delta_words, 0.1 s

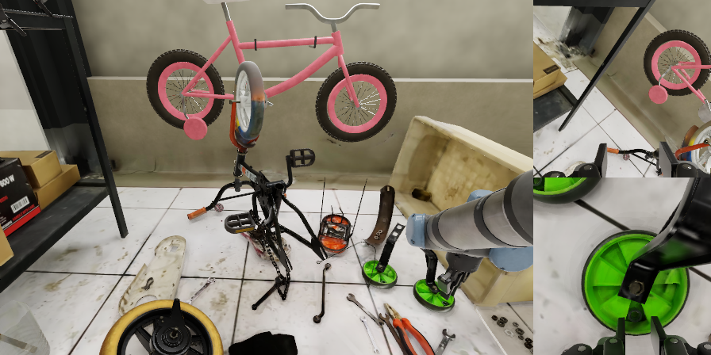R 521 649 550, 0 100 0, 88 0 47, 25. L -384 -31 515, -18 55 82, 69 -52 50, 48. Camera 705, 0 45 89, 100 0 0

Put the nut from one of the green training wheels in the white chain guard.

R left 2 down 15 away 4 open 1
